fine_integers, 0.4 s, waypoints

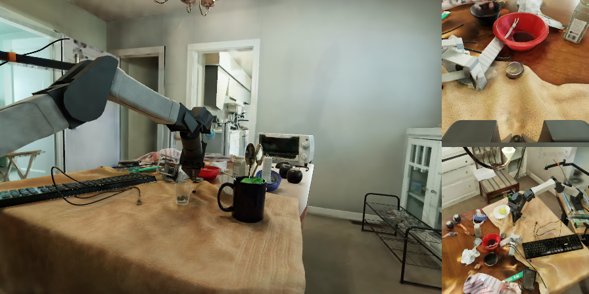R 605 220 62, 53 57 -63, 69 -72 -6, 11. Camera 177 -388 235, 67 74 -9, 74 -67 5
60468,22026,6170,-23687,-9162,-10936,1098

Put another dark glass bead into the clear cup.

56192,18348,12060,-26041,-7347,-11656,0
